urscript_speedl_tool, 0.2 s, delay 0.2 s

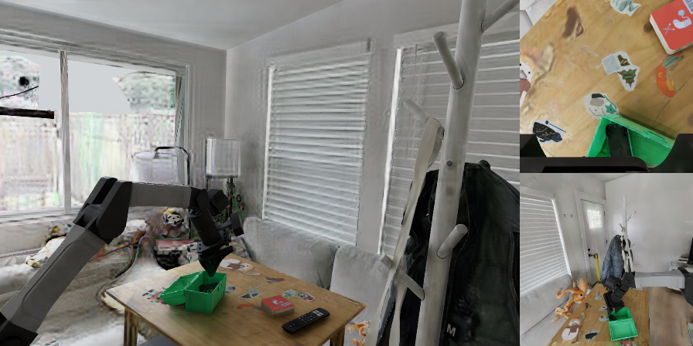R -128 417 991, 38 88 29, 17 24 -96, 46. Camera 502, 1 12 99, 100 -5 0

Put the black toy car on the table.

speedl(in_tool([-0.019, 0.009, 0.038, -0.04, -0.06, -0.01]), a=5)
rq_move(95)
